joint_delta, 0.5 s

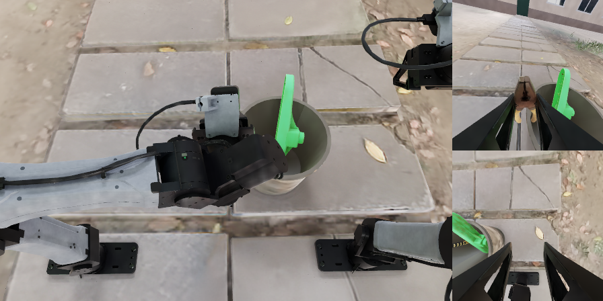R joints -12 76 95 -83 -7 -11, 272 -347 303, 46 2 -89, 2 -100 -2, 50. L joints -78 87 75 -38 -64 -56, 222 -3 258, 94 -8 -33, -3 -99 15, 34. Camera -91 8 712, 46 -1 -89, -1 -100 1

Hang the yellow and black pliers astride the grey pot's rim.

R500500500500500500501 L498512464555492501466
